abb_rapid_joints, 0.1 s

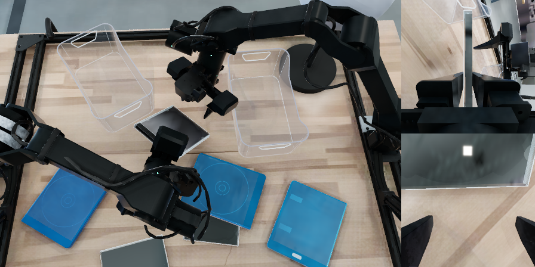R joints -21 130 101 -52 -20 -64, 113 -9 46, -28 27 -92, 71 70 -1, 73. L joints -23 132 99 -77 -59 -5, -13 57 103, 86 -18 -48, 39 -39 84, 10. Camera -309 -14 808, 41 -1 -91, -4 -100 -1
T_ROB_R: MoveAbsJ [-21.3,130.1,100.7,-52.3,-20.5,-64.0], vmax, fine, tool0;
T_ROB_R: g_MoveTo 73.5;
T_ROB_L: MoveAbsJ [-22.7,131.9,98.9,-76.6,-59.1,-4.9], vmax, fine, tool0;
T_ROB_L: g_MoveTo 10.4;

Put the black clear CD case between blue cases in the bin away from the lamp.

T_ROB_R: MoveAbsJ [-19.4,125.6,98.3,-53.2,-19.1,-56.3], vmax, fine, tool0;
T_ROB_R: g_MoveTo 72.4;
T_ROB_L: g_MoveTo 0.0;
